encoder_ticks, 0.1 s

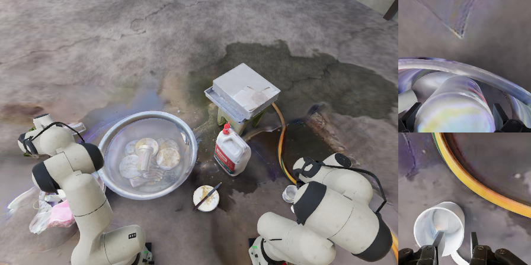R joints -38 -13 -3 -163 3 148 -37, 270 -549 115, 1 6 -100, -13 -99 -6, 36. L joints 18 39 23 -93 -2 104 3, 422 710 100, -45 -10 -89, 56 -81 -19, 88. Camera -110 9 1282, 55 -2 -84, -4 -100 0
1612,1901,2013,191,2086,3726,1628,36,2253,2491,2309,986,2023,3234,2085,88

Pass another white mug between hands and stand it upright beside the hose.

1606,1881,2016,180,2069,3724,1638,36,2253,2491,2309,986,2023,3234,2085,88
